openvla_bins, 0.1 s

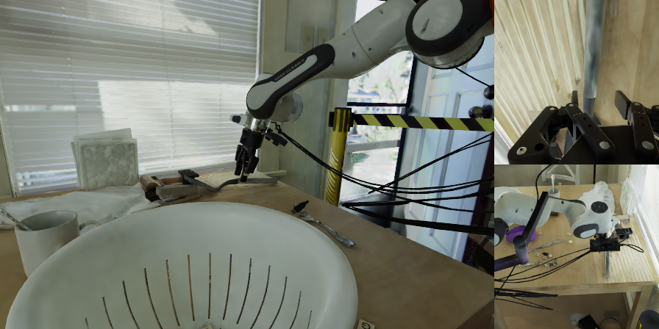R -23 40 907, -29 92 28, 35 37 -86, 54. Camera 293, 1 -97 -23

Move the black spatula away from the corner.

128 130 128 128 128 128 159
